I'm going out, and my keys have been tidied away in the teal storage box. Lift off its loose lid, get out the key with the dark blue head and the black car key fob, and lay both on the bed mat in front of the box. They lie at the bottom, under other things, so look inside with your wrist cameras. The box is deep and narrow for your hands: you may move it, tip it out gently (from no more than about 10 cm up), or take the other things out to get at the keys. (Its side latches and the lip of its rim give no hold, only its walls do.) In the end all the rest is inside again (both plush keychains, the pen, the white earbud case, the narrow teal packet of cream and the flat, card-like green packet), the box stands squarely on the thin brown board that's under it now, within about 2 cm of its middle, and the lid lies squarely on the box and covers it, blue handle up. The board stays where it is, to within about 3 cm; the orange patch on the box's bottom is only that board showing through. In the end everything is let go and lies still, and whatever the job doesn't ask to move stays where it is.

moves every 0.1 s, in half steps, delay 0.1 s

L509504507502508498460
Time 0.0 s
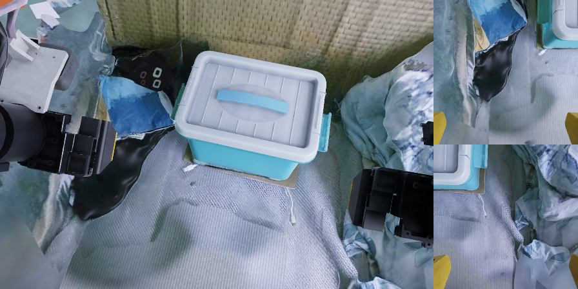C563 R554600285507589544598501482094 L449598306509588546598501480094

L520506513506516497460
L536514525509528495471
L551516531513540490489
L565516531514548488495
L574516531514554488500
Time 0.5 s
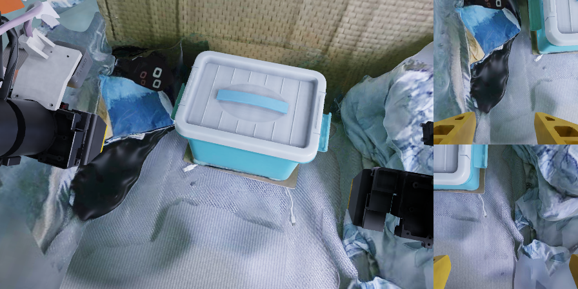C563 R554600285507589544598501482094 L453601311515586549595501469045

L577518531514556488500
L577520531514558488500
L575520529516558487500
L577516529516558485500
L577516529516558485500
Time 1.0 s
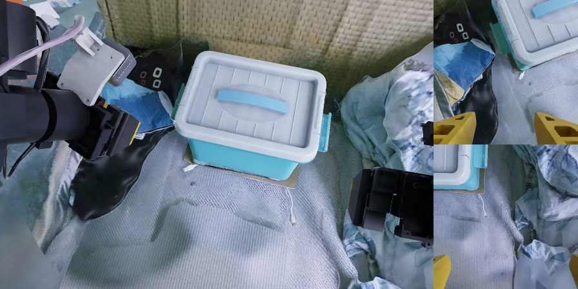C563 R554600285507589544598501482094 L464605319535579550581501442045

L579516528516558485500
L579516527516558485500
L579514525518560485500
L577512525518560485500
L577508525520560485500
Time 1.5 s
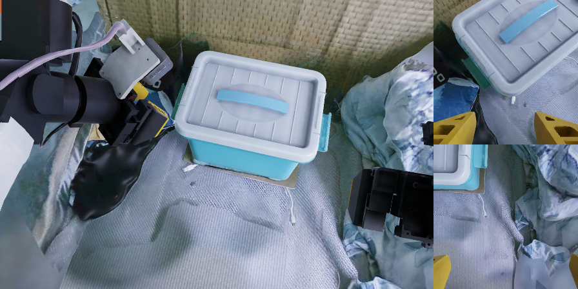C563 R554600285507589544598501482094 L476611327555573541559501419045

L577502529522558483500
L578488533528558482500
L578482533530558481500
L578482533530558481500
L578486533529558479500
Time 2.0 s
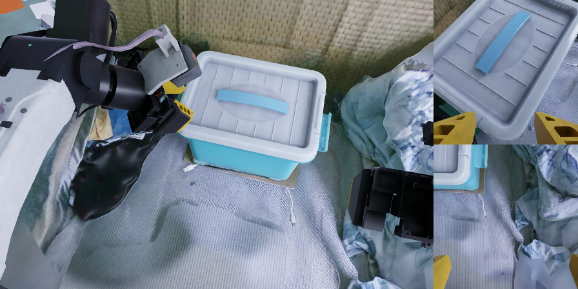C563 R554600285507589544598501482094 L487618333570566526531505405045

L575488531527558480500
L573490529527558480500
L569488528527554480500
L556482520526544482500
L551480515524538482500
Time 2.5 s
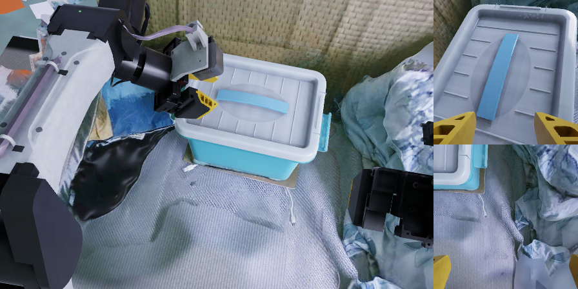C563 R554600285507589544598501482094 L498622340580560507500512401045

L545478514522534483500
L543480514520530483500
L538484512518526483500
L534484509514522486500
L533484507512520486500
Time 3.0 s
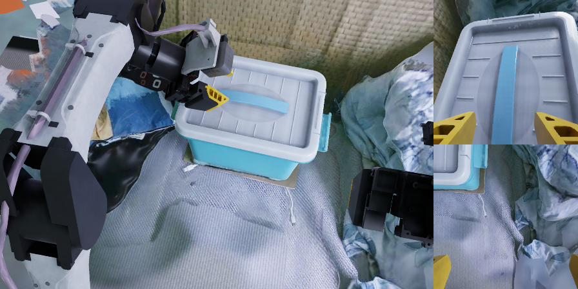C563 R554600285507589544598501482094 L504622344583556498484519403045

L534484509512520486500
L534486509512518486500
L529488508512518486500
L525486502508514487500
L520484501508510489500
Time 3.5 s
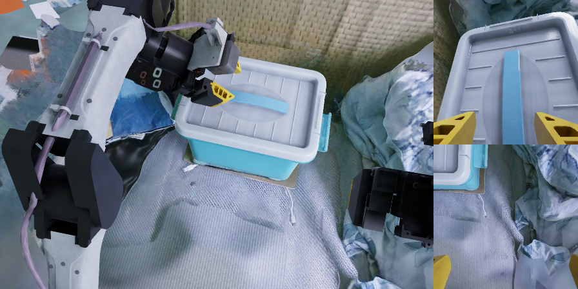C563 R554600285507589544598501482094 L507623345584554492476523406045

L518484499506506489500
L518482497504506489500
L517482495502504490500
L516484498503504491500
L510490499501502494500
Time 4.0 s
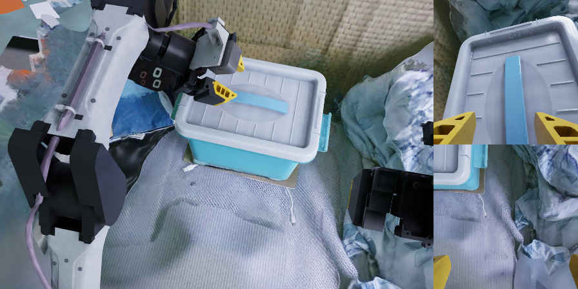C563 R554600285507589544598501482094 L508622345585552491474525407045

L504494501
hold
hold
hold
hold
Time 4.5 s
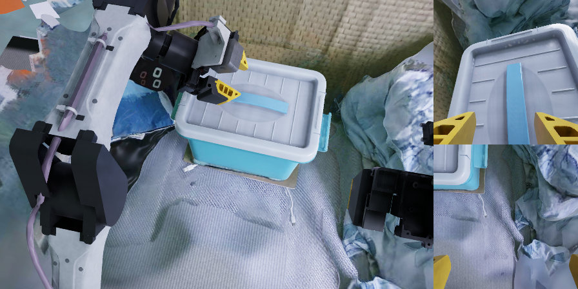C563 R554600285507589544598501482094 L509620345586550491474527407045

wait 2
L510512499493498505500
L523522494485496508500
L531530493481496511500
L531536493479496511500
L524536496481494511500
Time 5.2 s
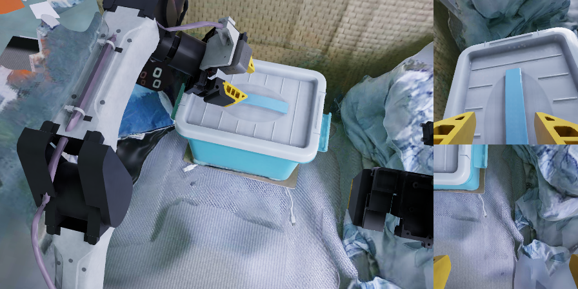C563 R554600285507589544598501482094 L513622344585551488474522406045

L514528500485494510500
L506524499487494510500
L504528497489496510500
L502532500491496507500
L502534498491498507500
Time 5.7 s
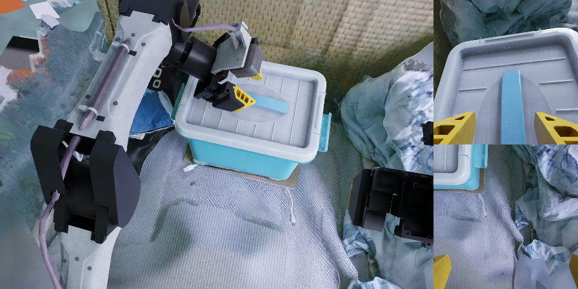C563 R554600285507589544598501482094 L516625344584553487475517405045

L499536494489498508500
L499526494491498507500
L499524494491498507500
L499520496493498507500
L499518496495498505500
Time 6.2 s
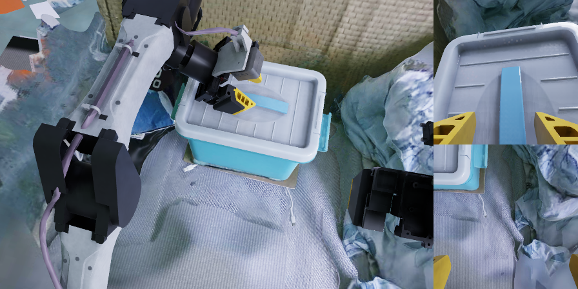C563 R554600285507589544598501482094 L516628344584553487475515404045

L499518496495498505500
L499516494493498505500
L499508496497500505500
L500504498
hold
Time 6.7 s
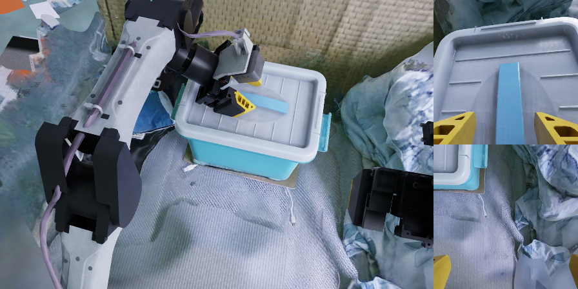C563 R554600285507589544598501482094 L516630344583554486475512404045

hold
hold
hold
hold
L500496502
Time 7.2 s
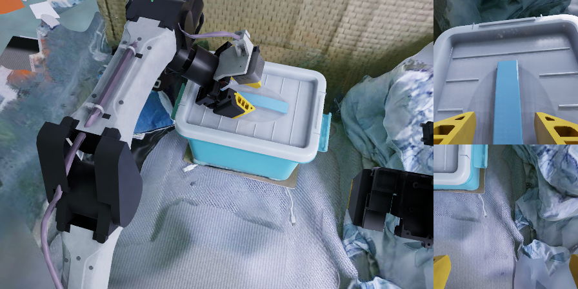C563 R554600285507589544598501482094 L516631344582555485475511404045

L500496500
hold
hold
L500500500500500500482
L500504500500500500482
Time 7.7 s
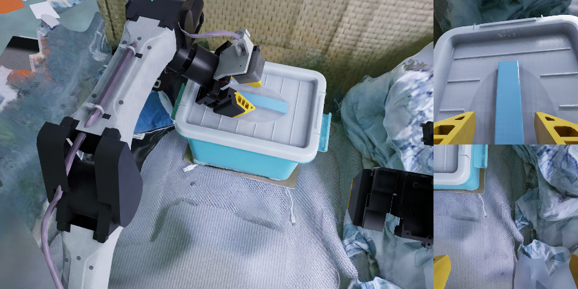C563 R554600285507589544598501482094 L516630344582555486475512404041

L500504500500500500491
L500504498
L500504498
L500504498
L500504498
L500504498
L500504498
hold
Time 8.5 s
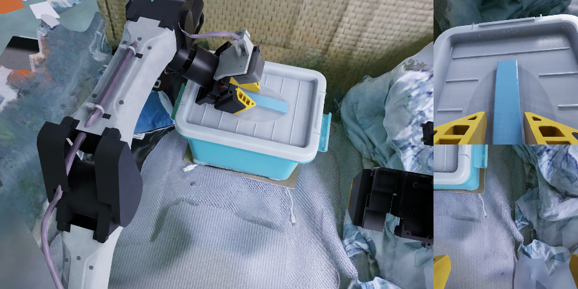C563 R554600285507589544598501482094 L516631344582555485475511404028

hold
hold
hold
hold
R500500500500500500466 L500498500500500500483
R500500500500500500466 L500498500502500500483
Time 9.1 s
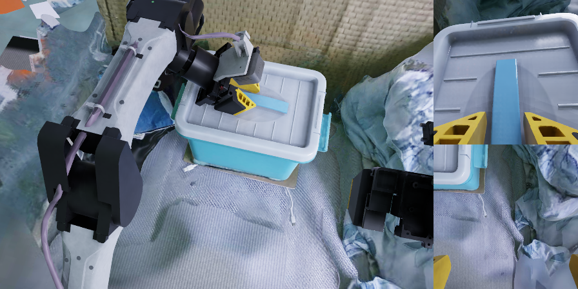C563 R554600285507589544598501482086 L516631344582555485475511404025

R500500500500500500483 L500498500502500500489
L500498500500500500489
L500498500500500500489
hold
L495476497504500497490
L489456494
L466440489506494497490
L446422490511488494490
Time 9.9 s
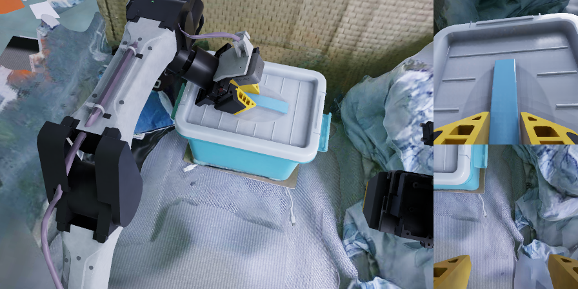C563 R554600285507589544598501482061 L516631343582555484475509404022

R493502509500504502500 L422424492511482494490
R485502519499508506500 L404426496511476494490
R482504525499514508500 L398438497509474495490
R475502538501520510500 L402452493505474495490
R471496547504526512500 L406458492503474495490
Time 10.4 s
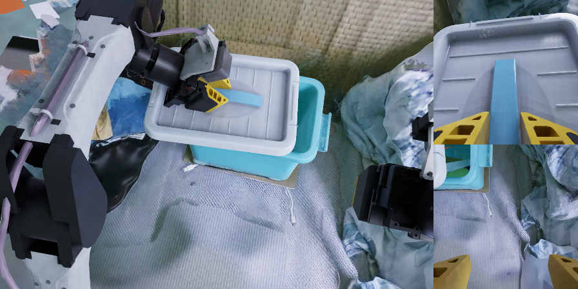C563 R551602288504591542598505480061 L501624341583555495487512402022

R469494551504530514500 L408456492503474495490
R483488537505526509500 L436458493506482497490
R482488539505528509500 L434458494506482497490
R477486546505530509500 L428460493506480497490
R468488557506532513500 L412460491505476495490
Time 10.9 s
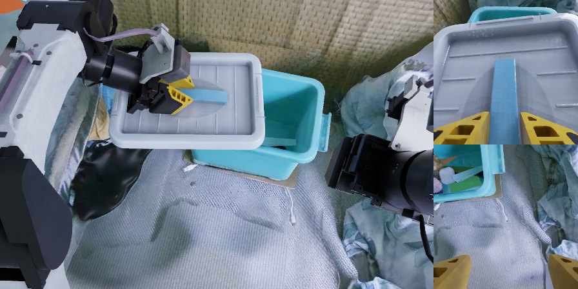C563 R545604295501592540594513468061 L486622339583556506500511401022

R482490541505528509500 L430460494506482497490
R480488541505530509500 L432458492506482497490
R475484548507530509500 L427460489506482497490
R466488558506532513500 L415458487508478497490
R480492541505526509500 L432460490510482497490
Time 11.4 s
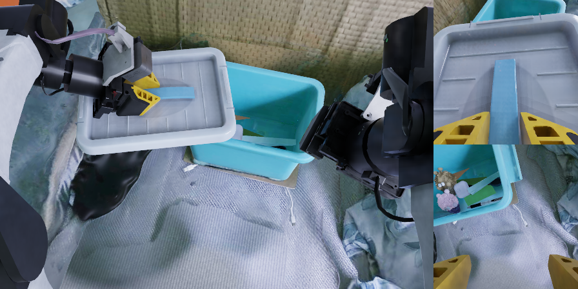C563 R538605304499592539587520455061 L471620339581556516513510401022

R480490543505528509500 L435462488508484497490
R475486548506530511500 L431464486506482497490
R466490558506532513500 L417462486506478497490
R480494541503526510500 L436462489508484499490
R478494542503526510500 L437462487508484499490
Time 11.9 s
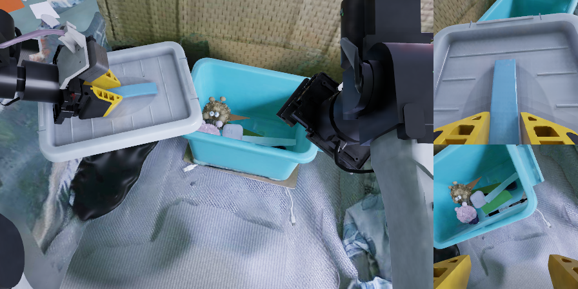C563 R531607313497592539577527442061 L456618337578556527526509404022

R473488551506530511500 L429460488510482499490
R464490556506530513500 L419456488510480499490
R465498552502530514500 L426456489510482500490
R473496547502530512500 L449454496512488502490
R476494540503526510500 L464456499514492502490
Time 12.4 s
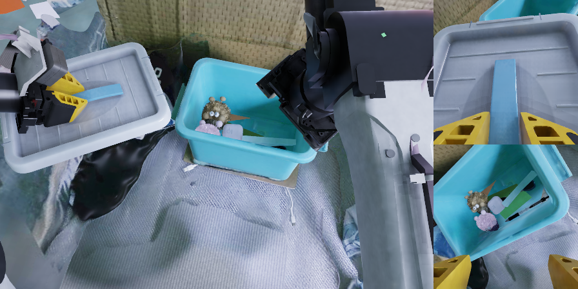C563 R524608323495592539565533432061 L443617335575556534537506407022

R481492533503524510500 L469460499512492502490
R486490526503520506500 L469462499512492500490
R489490524503516506500 L478462499510494500490
R489492522505514503500 L484462500510496500490
R491492520505512503500 L490464501512496500490
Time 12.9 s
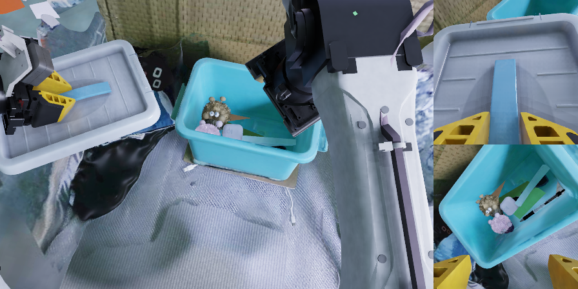C563 R520608328493592539555536425061 L439616335574557537540508409022

R491492520504510501500 L490466501510496500490
R491492522504510501500 L490468500510496500490
R493494517502508502500 L490468500510496500490
R498494510502506500500 L492468499508498499490
R499492508 L496472501508498499490
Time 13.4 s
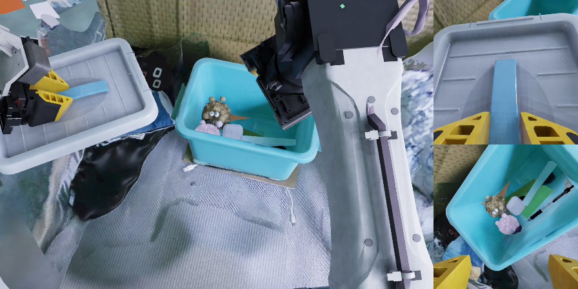C563 R518609331493591540550538422061 L438615335573556538541509409022

R501490506 L500480500508500499490
R501490506 L502492500
R501492504
R501494504
R503498504 L500504500
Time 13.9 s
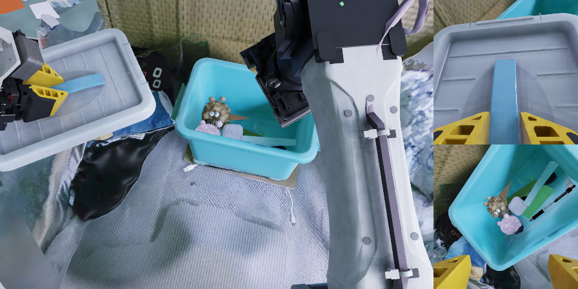C563 R518608332493591541549538422061 L438611335573555541541512410022

L500504500
L500504500
L500504500
L500504500
L500504500
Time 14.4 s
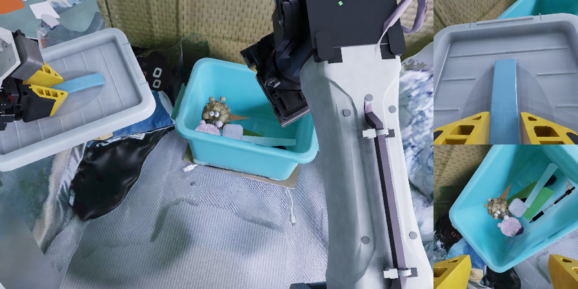C563 R518608332494591541549538422061 L438611335573555541541512410022

L500504500
L500504500
R500504502500494498480 L500504500
R501510504499486494480 L500504500
R503520508498472488490 L500504500
R505528509497460482500 L500504500
R508534511497452480500 L500504500
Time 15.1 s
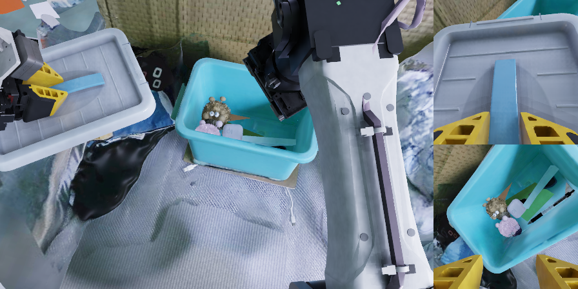C563 R518608333494591541555537425041 L438611335573555541541512410022

R509540509495448479500 L500504500
R509546507493446479500 L500504500
R511550506491446479500
R513550506491444479500
R515550508491444481500
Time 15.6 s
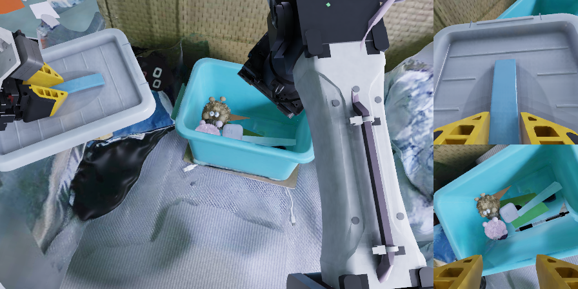C563 R518613335494592538579528445041 L438611334573555541541512410022

R515548508491444481500
R513548508491444483500
R511546506493444483500
R511544506494444485500
R513544504492444485500
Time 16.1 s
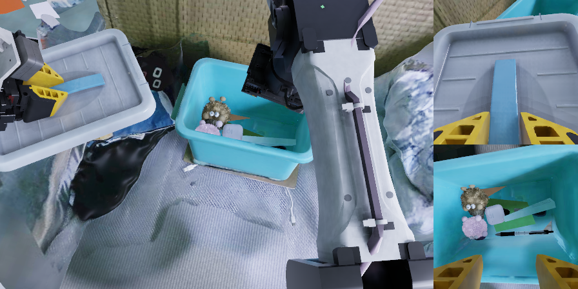C563 R520620337495594534595515473041 L438611334573555541541512410022

R513548506492442485500
R513548508492442485500
R511542506494442487500
R511538506494442489500
R511538506494442489500
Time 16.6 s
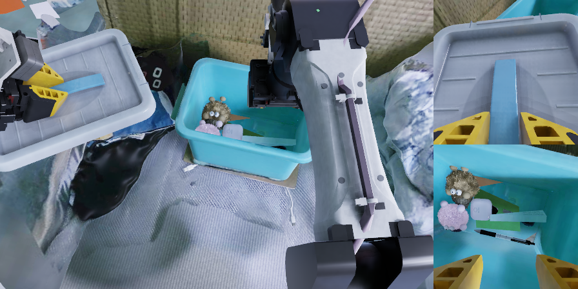C563 R522627339496596529600503504041 L438611334573555541541512410022

R511538508494442489500
R509536509495442491500
R510532511497442492500
R509528509497442492500
R509526509497442492500
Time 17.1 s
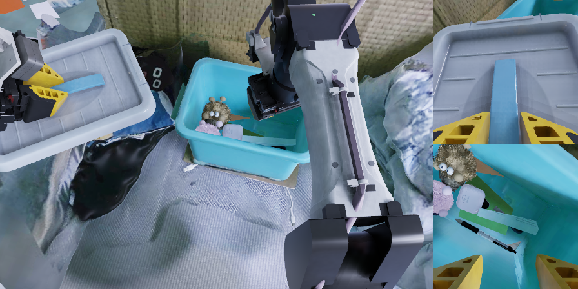C563 R524634341496597523593495537041 L438611334573555541541512410022

R509528507497442492500
R509530505497442494500
R509530505495444495500
R509532505495444495500
R507536505493442495500
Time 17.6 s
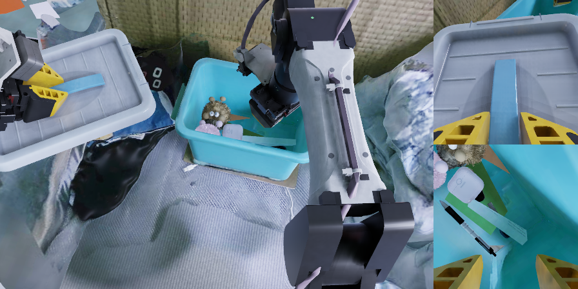C563 R525640342496598519575490565041 L438611334573555541541512410022

R506534501493442497500
R506534501493442497500
R506534497493442497500
R505534495493442497500
R503538493492442499500
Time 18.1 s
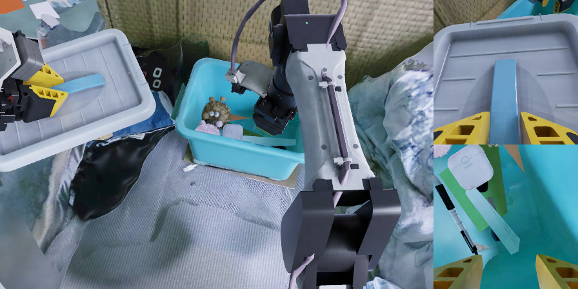C563 R526646343497599514548490587041 L438611334573555541541512410022

R505546491490444500500
R502556490486446500500
R502556488486452500500
R502548490488460502500
R502538490490470503500
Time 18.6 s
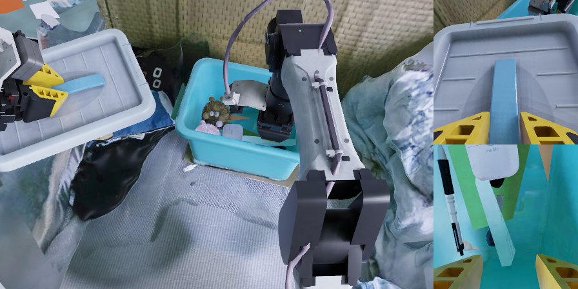C563 R526654342497600507519494598041 L438611334573555541541512410022

R502532490492480503500
R503534491493486505500
R502538490493488505500
R502540488491490505500
R502540484488490504500
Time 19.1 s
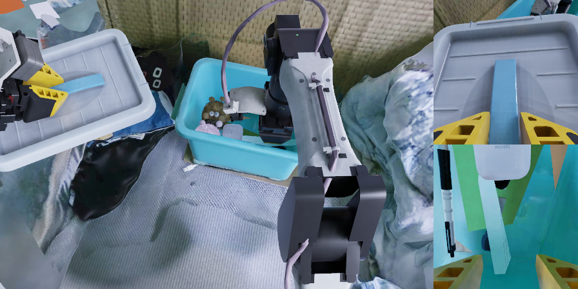C563 R526657343497600506508494599041 L438611334573555541541512410022

R504536487491492505500
R504530487493494505500
R502526488493496505500
R504522485493498505500
R504518487493498505500
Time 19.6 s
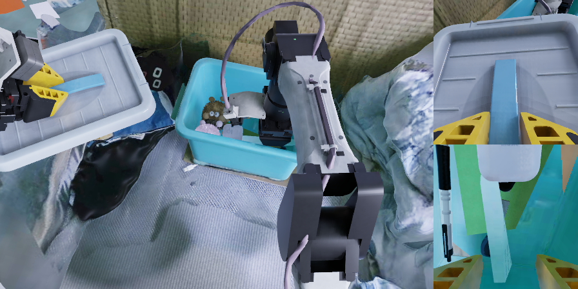C563 R526660342497600505505495600041 L438611334573555541541512410022

R504518487493498505500
R502516488493498505500
R502516488493498505500
R500512490495500505500
R499508494
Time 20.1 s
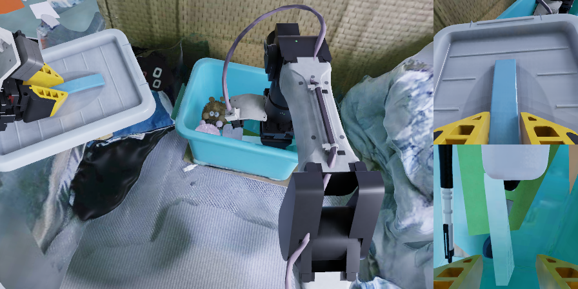C563 R526661341496600503504497600041 L438611334573555541541512410022

R497504496
hold
hold
hold
hold
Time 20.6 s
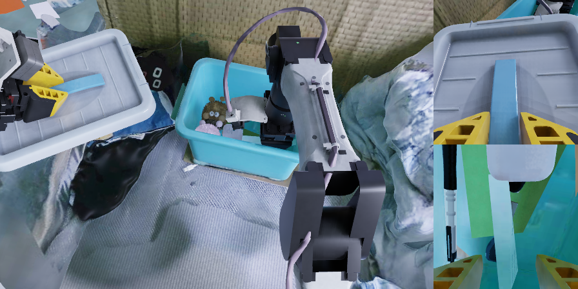C563 R526662341494600502505499600041 L438611334573555541541512410022

R497512496498496498495
R497522494497494496495
R495528495497492496500
R495520497499494496500
R494514501501496496500
R494512503
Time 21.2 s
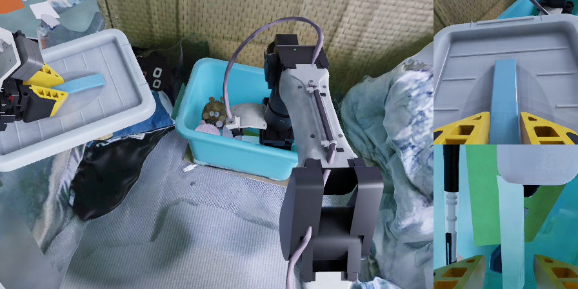C563 R526667339495600499503501600037 L438611334573555541541512410022

R496512503
R496512503
R496508503
R497502505503496495500
R497496505503496495500
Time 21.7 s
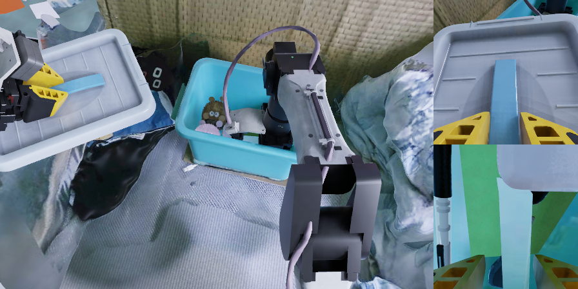C563 R526671339495600498503502600037 L438611334573555541541512410022

R497492507503496495500
R497494507
R497494507
R499494506
R499494506
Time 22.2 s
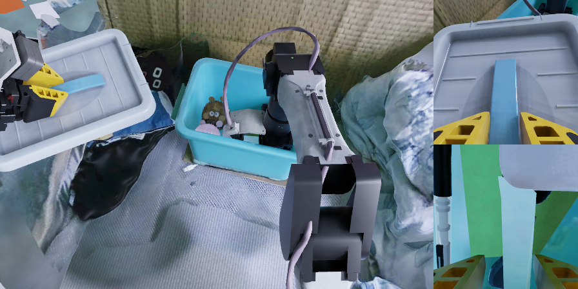C563 R526671339495600498502502600037 L438611334573555541541512410022

R499494506
R497494507
R497494507
R499494506
R499494506
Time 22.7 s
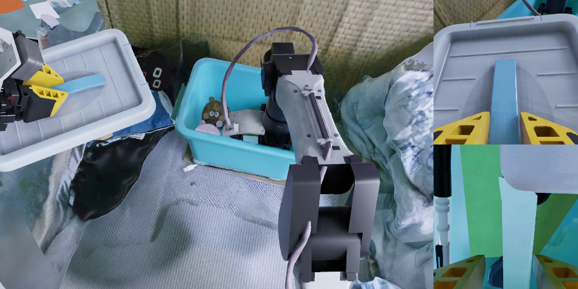C563 R526671339496600498501502600037 L438611334573555541541512410022

R501494504
R500496502
hold
hold
R500498502500502500473
R500498502500502500473
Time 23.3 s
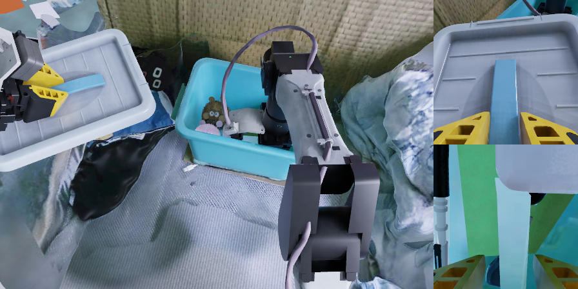C563 R526670339496600499501501600030 L438611334573555541541512410022

R500498500500502500487
R501502496498502500492
R501504496498502500492
R501504496498502500492
R500494502504504499490
R501484508510506499490
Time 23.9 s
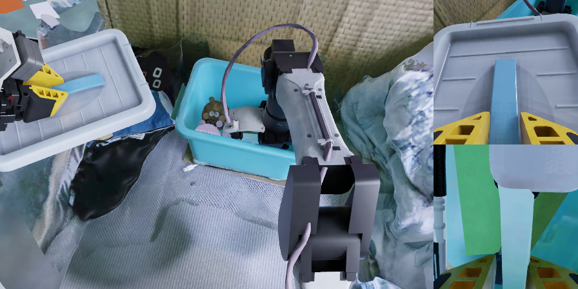C563 R526670340496600501501500600019 L438611334573555541541512410022

R502486516518510497490
R502484516522514497490
R505486517524518496490
R504488514521518495490
R506492511521518495490
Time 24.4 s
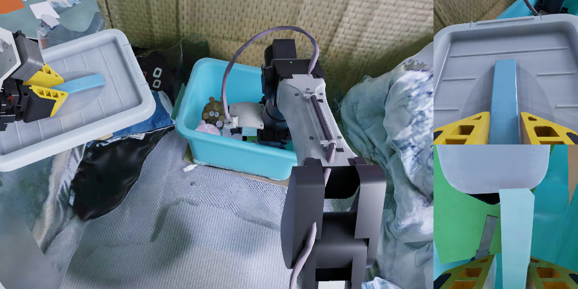C563 R526670346497599515507485599019 L438611334573555541541512410022

R505494507517516495490
R504486499512512496490
R504486499510508499490
R502492498508506499490
R500498498506506499490
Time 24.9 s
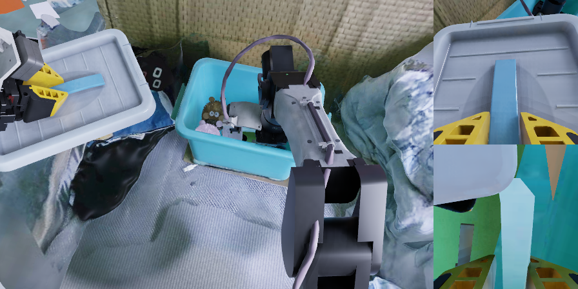C563 R527672348501597524513476596019 L438611334573555541541512410022

R499502496504506499490
R499502494
R499500492
R499500490
R498500488
